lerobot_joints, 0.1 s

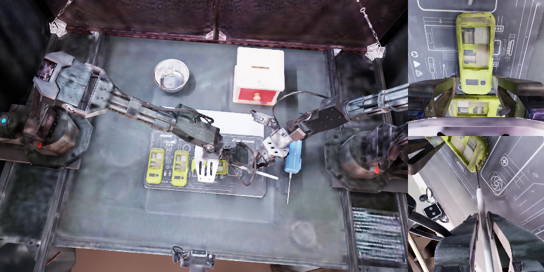R joints -9 -4 61 104 33 -48, -66 -132 59, -43 63 -64, 37 -53 -77, 7. L joints -4 32 -5 -1 67 -8, -57 18 28, -1 7 -100, -100 -3 1, 46. Camera -293 4 865, 37 1 -93, 7 -100 2
{"right_j1.pos": -8.7, "right_j2.pos": -4.0, "right_j3.pos": 61.3, "right_j4.pos": 104.1, "right_j5.pos": 32.8, "right_j6.pos": -48.2, "right_grip.pos": 10, "left_j1.pos": -4.2, "left_j2.pos": 31.7, "left_j3.pos": -4.6, "left_j4.pos": -1.4, "left_j5.pos": 67.2, "left_j6.pos": -8.2, "left_grip.pos": 73}

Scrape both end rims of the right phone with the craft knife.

{"right_j1.pos": -8.0, "right_j2.pos": -3.5, "right_j3.pos": 60.4, "right_j4.pos": 103.9, "right_j5.pos": 32.9, "right_j6.pos": -48.0, "right_grip.pos": 0, "left_j1.pos": -2.7, "left_j2.pos": 32.1, "left_j3.pos": -5.0, "left_j4.pos": -0.8, "left_j5.pos": 66.2, "left_j6.pos": -8.5, "left_grip.pos": 3}
